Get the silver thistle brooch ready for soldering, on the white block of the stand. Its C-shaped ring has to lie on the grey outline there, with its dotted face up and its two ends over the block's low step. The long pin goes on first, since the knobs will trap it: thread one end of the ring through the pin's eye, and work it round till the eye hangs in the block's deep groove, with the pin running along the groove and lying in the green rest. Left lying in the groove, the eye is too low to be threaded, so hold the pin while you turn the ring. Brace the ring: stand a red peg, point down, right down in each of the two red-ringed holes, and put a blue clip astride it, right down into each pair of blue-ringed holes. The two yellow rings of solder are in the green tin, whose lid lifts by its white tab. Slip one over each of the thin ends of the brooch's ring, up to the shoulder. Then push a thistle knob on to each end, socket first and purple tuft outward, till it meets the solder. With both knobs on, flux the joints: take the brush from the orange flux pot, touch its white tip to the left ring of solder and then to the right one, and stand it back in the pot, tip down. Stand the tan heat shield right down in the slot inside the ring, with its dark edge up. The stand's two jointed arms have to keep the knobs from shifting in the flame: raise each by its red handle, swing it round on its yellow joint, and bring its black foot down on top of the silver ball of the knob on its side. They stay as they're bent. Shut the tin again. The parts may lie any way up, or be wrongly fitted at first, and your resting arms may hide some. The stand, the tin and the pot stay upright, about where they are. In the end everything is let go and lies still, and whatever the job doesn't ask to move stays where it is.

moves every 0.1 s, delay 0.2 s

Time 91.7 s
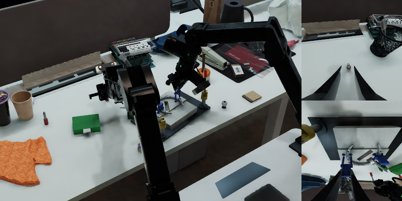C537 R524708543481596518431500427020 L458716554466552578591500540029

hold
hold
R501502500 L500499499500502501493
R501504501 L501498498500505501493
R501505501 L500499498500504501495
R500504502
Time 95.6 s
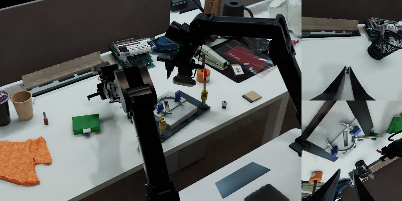C537 R518696542463591518407463500030 L458715556477553581588477540008

R482482498478540521500 L510483487505489452493
R482483498476539521500 L510482488503488452493
R482482498475538522500 L510481488501488452493
R481482498474537522500 L510480488499488452493
R481483498473536522500 L510480488498488451493
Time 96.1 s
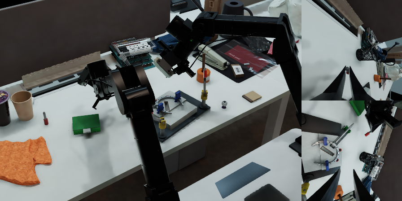C537 R510691541448584518442450564030 L461708550502556583541424551008

R481484498471535522500 L510481487496488451493
R481484498470534522500 L511481487495488452493
R480484498468532522500 L511480488493489453493
R481484498467531522500 L511480488492490454493
R481485499466530522500 L509482490493492462493
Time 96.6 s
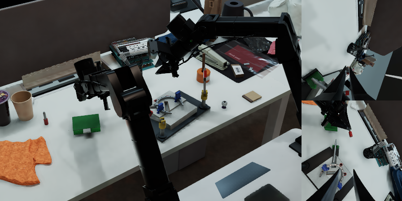C537 R502687540435574517500478598030 L463701545525551582470423557008

R481484500466530522500 L508486492494494471493
R481485500464528522500 L506489496497497484493
R481485500463527522500 L504491498499499492493
R481487500462525521500 L503492499
R481489501461524521500 L502493499
